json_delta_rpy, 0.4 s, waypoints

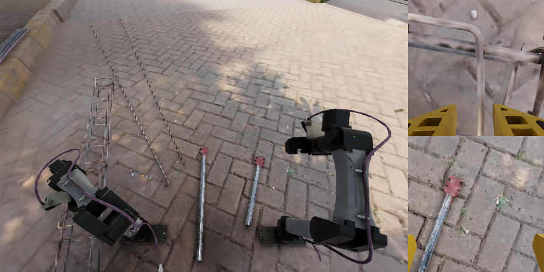R 274 -358 304, 50 -2 -86, -1 -100 2, 93. L 82 565 144, -23 38 -89, 87 49 -1, 25. Camera -114 43 853, 63 0 -78, 1 -100 0

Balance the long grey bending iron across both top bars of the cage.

{"right": {"position": {"x": 0.0, "y": 0.0, "z": 0.1}}, "left": {"position": {"x": 5.3, "y": -6.4, "z": 68.6}, "rotation": {"roll": 0.0, "pitch": -0.8, "yaw": 0.4}, "grip": 0.29}}
